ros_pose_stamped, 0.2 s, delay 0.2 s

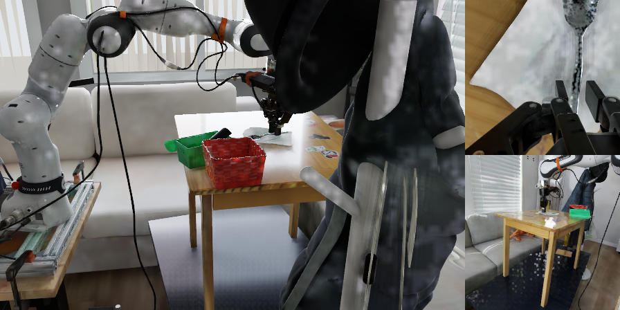R 701 46 26, -6 -3 -100, -49 87 0, 24. Camera 484 -1229 472, 6 92 -38, 100 -7 0
pose: {position: {x: 0.7013, y: 0.0457, z: 0.0264}, orientation: {x: 0.256, y: -0.966, z: 0.009, w: 0.032}}
gripper: {position: 0.0240}

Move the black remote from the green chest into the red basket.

pose: {position: {x: 0.6638, y: 0.0175, z: 0.1136}, orientation: {x: 0.258, y: -0.966, z: 0.007, w: 0.036}}
gripper: {position: 0.0374}
